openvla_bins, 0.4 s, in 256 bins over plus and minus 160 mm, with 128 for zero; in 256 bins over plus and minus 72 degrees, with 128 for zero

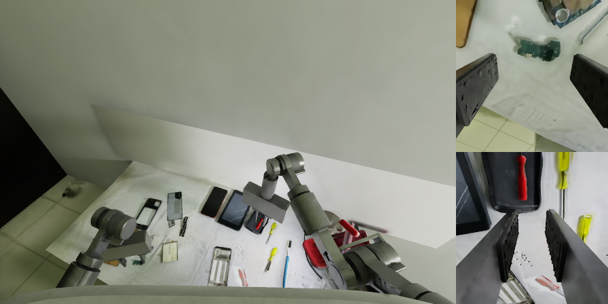R 134 276 875, -1 73 68, 83 39 -40, 22. L -352 408 815, -2 72 69, 98 -12 16, 61. Base. Camera 904, 1 -73 -69

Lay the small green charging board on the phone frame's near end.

129 127 128 128 128 128 57 127 130 132 128 128 128 163 128 128 128
